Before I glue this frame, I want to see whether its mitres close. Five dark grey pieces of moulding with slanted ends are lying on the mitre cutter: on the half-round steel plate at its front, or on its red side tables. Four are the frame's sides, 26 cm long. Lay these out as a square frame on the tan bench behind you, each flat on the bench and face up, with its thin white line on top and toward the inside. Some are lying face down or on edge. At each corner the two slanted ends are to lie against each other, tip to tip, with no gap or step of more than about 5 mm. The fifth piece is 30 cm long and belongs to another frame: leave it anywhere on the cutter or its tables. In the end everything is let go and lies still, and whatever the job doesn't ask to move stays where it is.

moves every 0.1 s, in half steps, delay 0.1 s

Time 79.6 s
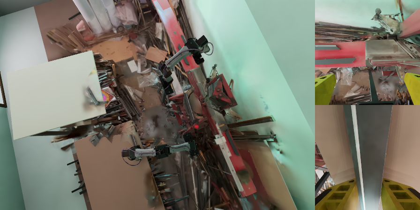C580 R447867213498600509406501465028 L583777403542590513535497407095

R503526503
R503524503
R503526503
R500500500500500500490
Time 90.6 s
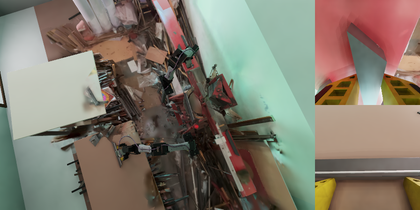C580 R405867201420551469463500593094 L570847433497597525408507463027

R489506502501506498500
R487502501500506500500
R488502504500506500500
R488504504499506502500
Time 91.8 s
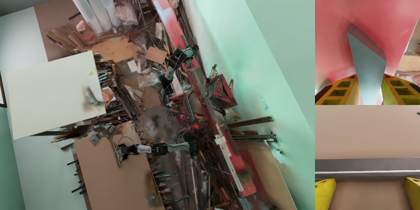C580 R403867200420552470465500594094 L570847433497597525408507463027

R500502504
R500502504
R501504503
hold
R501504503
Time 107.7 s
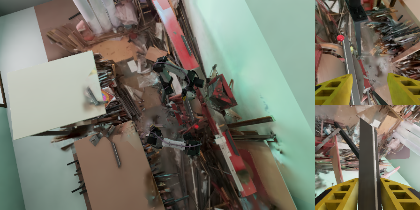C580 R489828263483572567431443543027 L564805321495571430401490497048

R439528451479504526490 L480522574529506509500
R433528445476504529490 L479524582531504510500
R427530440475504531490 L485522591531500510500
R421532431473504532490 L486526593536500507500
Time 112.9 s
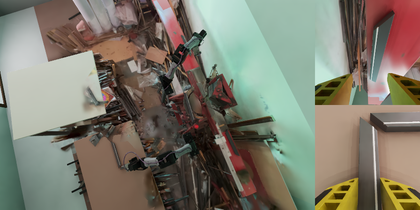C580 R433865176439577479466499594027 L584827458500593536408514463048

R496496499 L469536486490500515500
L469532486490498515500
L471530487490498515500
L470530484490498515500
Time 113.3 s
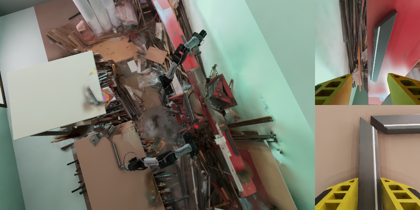C580 R432865176439576478466500594027 L584828458499593536408514463048

L472528485490500515500
L476522484491500512500
L485512490495500507500
L494504493
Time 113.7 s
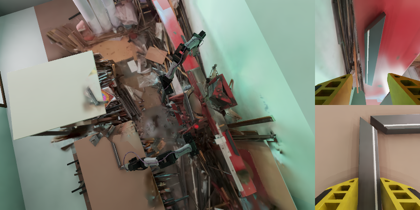C580 R432865176439576478466500594027 L581831457494594533408507462048

hold
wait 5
R498500506 L504516501
R495500509 L506534502
R491500514 L507552503
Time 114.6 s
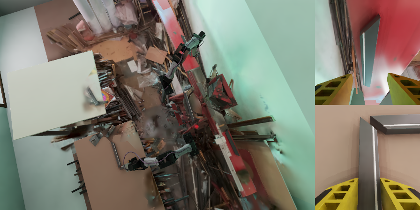C580 R432865176438576478467500594027 L580833456493595532408506462048

R491502514 L510558506
R495506513501496498490 L512554509
R502512507501496496490 L513534511506500496500
R507518505502494494490 L513526511506500496500
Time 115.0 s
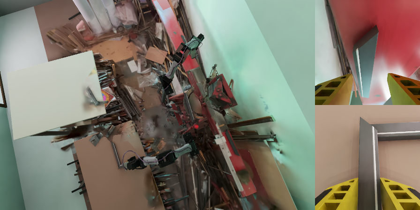C580 R429863179437574478468500595027 L579841455492595530408504462048

R506518502504494495490 L513522511506500496500
R506516502503494497490 L512524509
R504516501503496497490 L508528507
R505516504 L509526505
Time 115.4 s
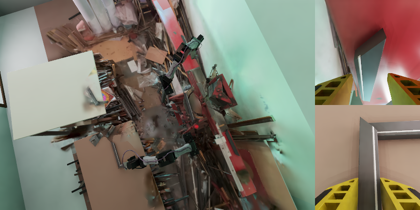C580 R429863179437575478467501594027 L580844456493594532408506462047

R506514502 L507518505
R503514503 L507512505
R502516505 L505508504
R502518505 L505506504
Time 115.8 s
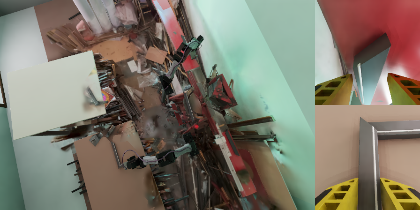C580 R429863179437575478467501594027 L580846457493594532408506462047

R505520504 L504508501
R506520502 L504508501
R506520500 L504506501
R504516500 L502504501
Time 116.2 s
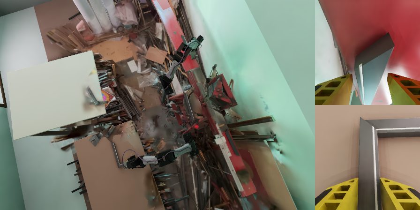C580 R429865180438575478467501595027 L580846457493594533408507462047

R504514500
R504514500
R504512500
R503510499 L501500498502500501460
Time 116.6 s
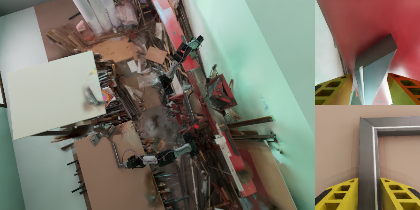C580 R429865180438576478467500594027 L581846457493594533408507462047

R503508499 L501500498502500501460
R503504499 L500500500500500500473
R503504499 L500500500500500500474
R503504499 L500500500501500498474
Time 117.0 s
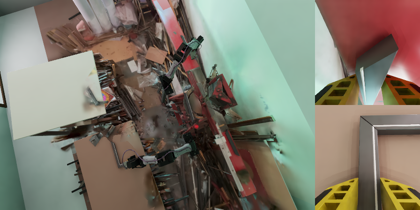C580 R429866180438576478466500594027 L581847457493594534408506462027

hold
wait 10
R502502501501500498540 L501490498
R502502501501500498540 L501480498
R502502501501500498539 L499458497499498497490
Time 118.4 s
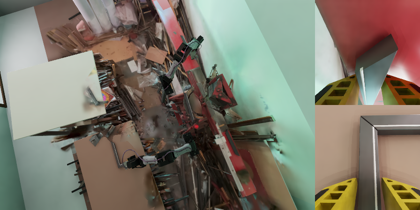C580 R429866180439576478466500594065 L581847457493594534408506462027

R500500500500500500508 L498436495500496496490
R500492500 L504412489502490490490
R500486500 L510390485505482482490
R504472501 L522382476507472471490
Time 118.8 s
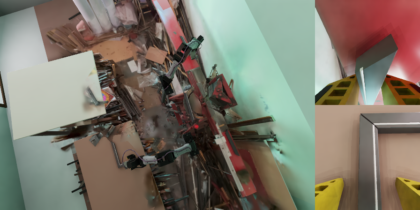C580 R429867180439576478466500594072 L579843455491595530409505459027

R507458505 L528386470507466464490
R517434506 L530398460503458458490
R526408510 L530410456501454458490
R532382517 L527416452497452458490
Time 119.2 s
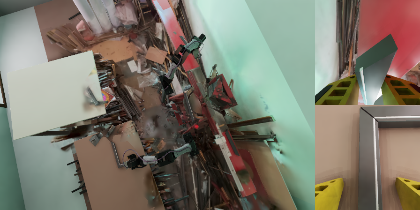C580 R433866181442579479466500594072 L583830450500595532419519444027

R530366522497502507500 L523422451497454458490
R518386520496502509500 L512440462495464468490
R517404539500510506514 L511444461495464468490
R524422556501516503514 L509444459493464467490
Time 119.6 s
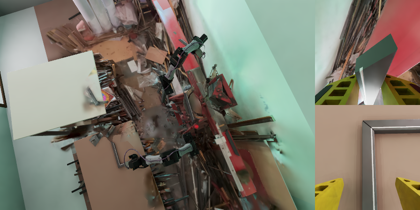C580 R436852183439576478467500594079 L586823444508594532435529430027

R527438558501516498508 L511448461494468470490
R520436572501524498500 L511442461494470470490
R512432582502530501500 L509444465494470470490
R514434591502534501500 L509446460492468469490
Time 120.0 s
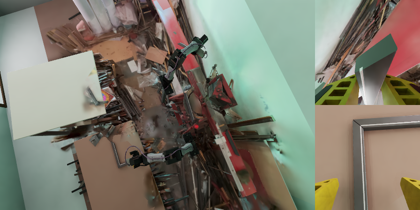C580 R440847192441579483474501596086 L588818438514594530450533420027

R515444572502528501500 L507454471494476476490
R516446575502530501500 L508454469494476476490
R519448578502532501500 L506454468492476476490
R525446591503536499500 L505448464492474471490
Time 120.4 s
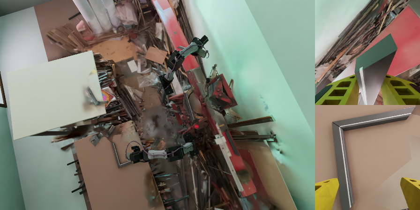C580 R442844203441580492486500599086 L588815434517594528462533413027

R522446577504532501500 L506450468495478474490
R522442581503534503500 L506450468493478474490
R529444582504534501500 L507452466490476475490
R537444589504538501500 L504454461488474474490
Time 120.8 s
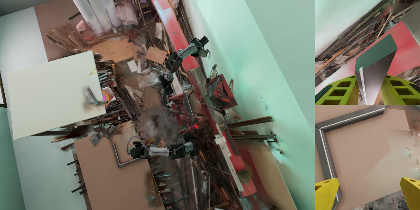C580 R444841214442582500499499600086 L589811430522593527474533409027

R531448576504532501500 L502456467492478476490
R535448577504534501500 L502456467490478475490
R538448579506534502500 L503454465490476475490
R549448585506538500500 L504452461488474474490
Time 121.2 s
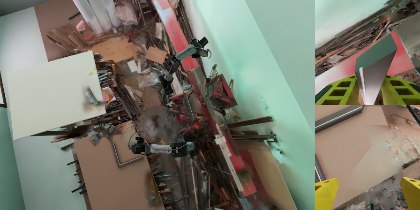C580 R448837226445583510515498599086 L589808425527593525488529405027

R542450574506532502500 L503456465490478477490
R544448575506534502500 L500456466488478476490
R549450574506534502500 L498458465488476476490
R559450582506538500500 L499458459487474473490
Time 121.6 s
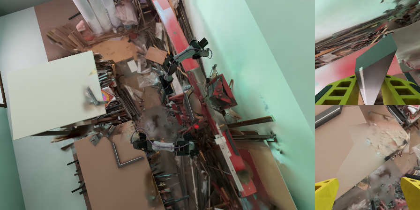C580 R453834236448583518527496596086 L589805421531592523500525403027

R550454571506534502500 L500460466488480476490
R555452570506534502500 L499458468488478476490
R560452568506536500500 L499458468486478475490
R570452574506538500500 L498456461484476475490
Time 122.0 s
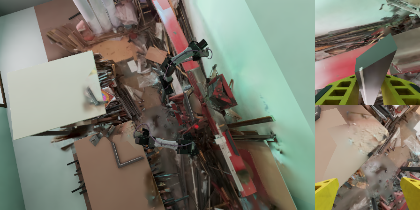C580 R460831247453584527542494590086 L589802415536591521514517402027

R559454563508534501500 L498460465487480478490
R564456563508534501500 L496458464485480477490
R568456562508536501500 L497462463483478476490
R579456569509538499500 L494462459481476476490
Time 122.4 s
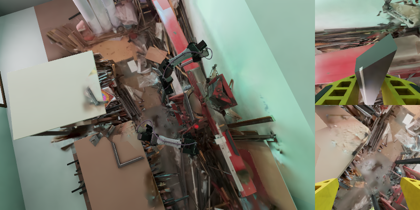C580 R467827255458584534554492584086 L588799411540590519523510403027

R568456558508534501500 L496464464484480479490
R570456557510534502500 L495464462483480478490
R576458555511536500500 L497466458480480480490
R589458560511538500500 L495466451478480479490
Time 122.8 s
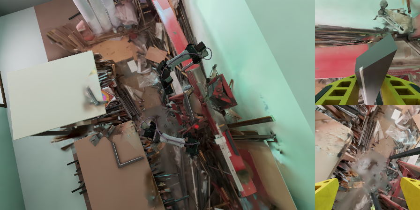C580 R475824264465584542565490575086 L587797406544588516534500406027

R575460550511534500500 L496468460484484481490
R580458550511534500500 L494474453480484484490
R583458547511536500500 L494482444478484485490
R595458549511538498500 L492486431473484487490
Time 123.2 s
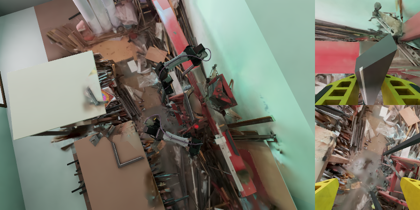C580 R484821271472583548575488565086 L586795399548587511541489409027

R582462542511534500500 L494484444477486487490
R586462539511534498500 L491488439476486491490
R589464536511536498500 L488496431472484494490
R601462539511538498500 L483502416469486497490
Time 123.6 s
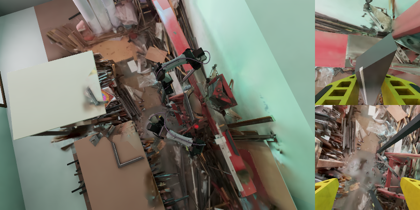C580 R495818277482582554584485551086 L585797388548588503546477414027

R586464533511534498500 L486496437474486494490
R589464532513534499500 L480498439474486496490
R592466529514536497500 L476502433472484500490
R604466531514540497500 L469508418469486503490
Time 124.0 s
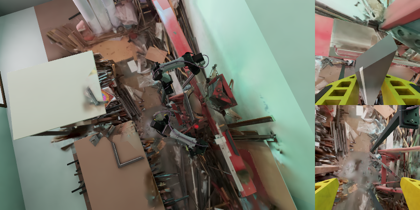C580 R506815282491581558591483538086 L582800377546589494551468420027

R586468526514532497500 L477500438474488501490
R586470528514534497500 L477502442473484505490
R589474530515536495500 L479506436471482508490
R597476533515540495500 L479512426470484512490
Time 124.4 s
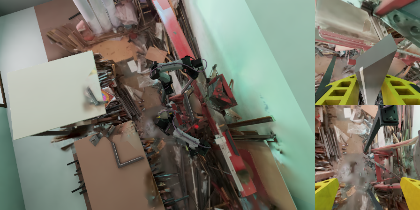C580 R516813287500579561595481524086 L578803366541590485557462427027

R603476537517542494500 L484514419469482514490
R601476539517542494500 L494514421470480516490
R595478536517542494500 L502514422472480517490
R592478533518542492500 L513518421474480518490
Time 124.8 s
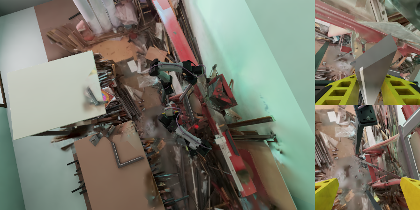C580 R527812293513577562597479507086 L575807355532592476563460434027

R589480530518540492500 L518520419476480517490
R590484528516540491500 L520518414476480517490
R576486518514532490500 L519508434481482510490
R575486516514532490500 L514510435483482511490
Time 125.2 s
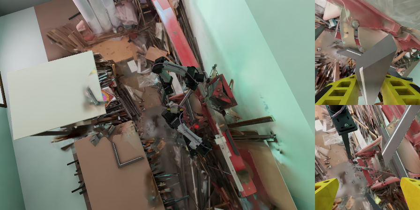C580 R539811299526573563596478486086 L575813340520593469573465441027

R580488515513532488500 L507512430484482513490
R586488516513536488500 L501520419485484516490
R579490513513532488500 L502516432486486514490
R570490507511528487500 L501512442488486510490
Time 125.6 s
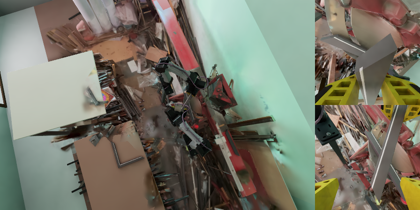C580 R549811303537570561593476471086 L574818330513593467578470446027

R561492502511524489500 L500506451488486508490
R559490503511522489500 L496506454490488509490
R553490501511522489500 L497504458493490508490
R547488501511518489500 L500502466493492506490
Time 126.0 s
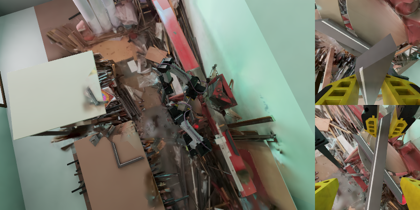C580 R554811304542569559590475464086 L573820324509593465582473450027

R539488500510516491500 L502498473492494503490
R537488499510514491500 L502496477493494502490
R535488498508514490500 L500494478493494502490
R535488498508514490500 L498496478495496502490
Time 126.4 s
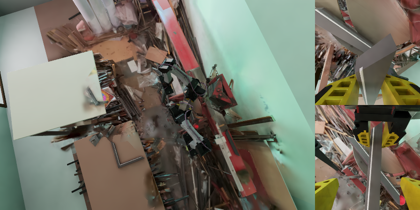C580 R557811304546567558588475460086 L573822321507593465584475452027

R536488496508514490500 L498498478494496504490
R534488496507514492500 L499498480494496504490
R529486496507510492500 L501494485495498502490
R526488495507508492500 L502492488
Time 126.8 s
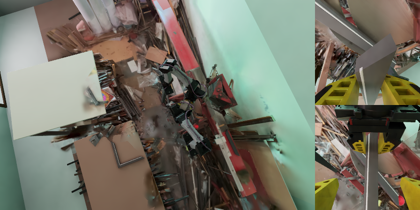C580 R560811305548567556586475456086 L572823318505593465586478453027

R522488493507508492500 L504490491
R522488493507508492500 L504488491494500498490
R521486495507508492500 L503488493494500498490
R519486494507506492500 L503488493494500498490
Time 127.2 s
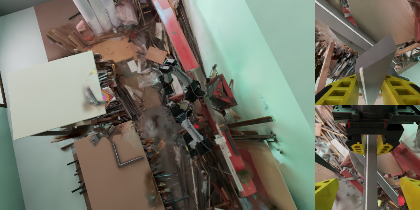C580 R560811305549566556586474455086 L572824318505593464586478454027

R517488494505506493500 L503488493
R513490494504504495500 L504490495
R510490497 L504490495
R506492496 L503490497
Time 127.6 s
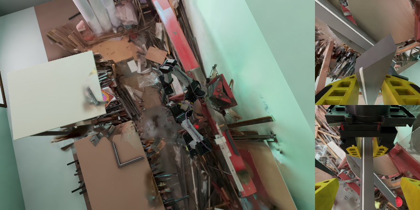C580 R562810305553564556584472453086 L572823318505593463586478454027

R503494497 L503490497
L503490497
L503492499
L503492499
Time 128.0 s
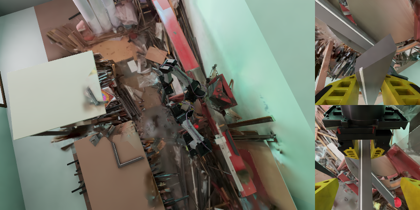C580 R563809304553563557583473452086 L572823317505593463586477454027

L503494499
L503496499
hold
hold
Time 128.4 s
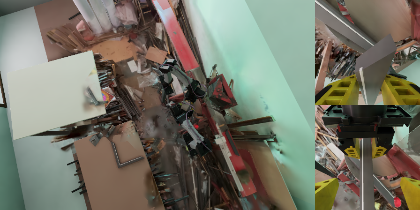C580 R563809304553563557583473452086 L572822317506592462586476454027

hold
R502516501
R506530502
R507542503
R506540507
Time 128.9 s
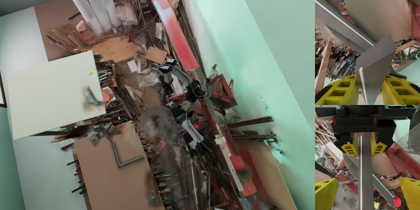C580 R564813303554563555583471452086 L572822317506592462586476454027

R500532511503496503500
R497526514505496504500
R495520513505496504500
R493518512502496505500
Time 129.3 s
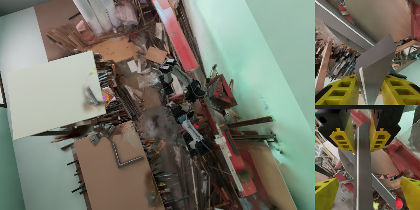C580 R566818303555563556583471452086 L572822317506592462586476454027

R496518511502496505500
R496520511
R495522509
R492516510
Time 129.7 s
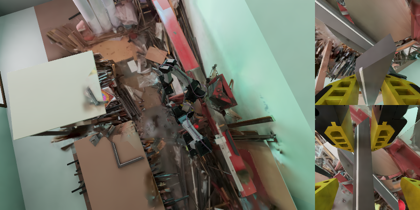C580 R567820303554562556583472451086 L572822317506592462586476454027

R490510509
R491508507
R493508506
R493510506
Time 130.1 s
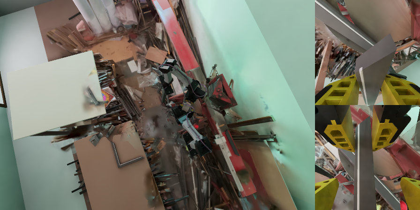C580 R566821304554562557583473451086 L572822317506592462586476454027

R493510506
R494508504
R495506502
R497506501
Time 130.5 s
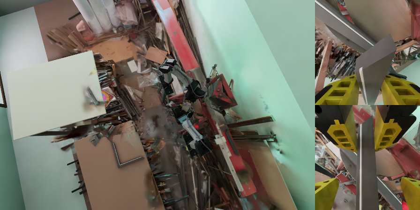C580 R566821304552563558584474452086 L572822317506592462586476454027

R500506500
R500504500498500499460
R500502500499500497460
R500500500501500498460
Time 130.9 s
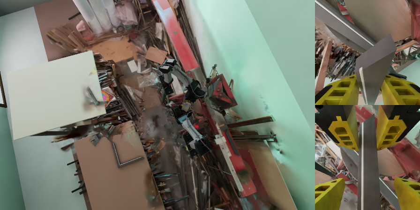C580 R566822305552563557584474453058 L572822317506592462586476454027

R500500500501500498460
R500498500500500500463
R500498500501500498474
R500498500501500498474
